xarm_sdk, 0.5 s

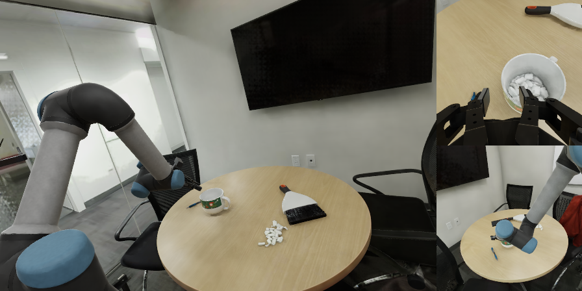R 611 166 129, 54 -45 -71, -64 -77 1, 42. Camera -92 -518 559, 79 56 -25, 52 -83 -23
arm.set_servo_cartesian([611.1, 166.0, 129.0, 179.5, -44.6, -39.4])
arm.set_gripper_position(417)

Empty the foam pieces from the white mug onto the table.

arm.set_servo_cartesian([626.7, 150.0, 109.4, 179.5, -44.6, -39.4])
arm.set_gripper_position(418)
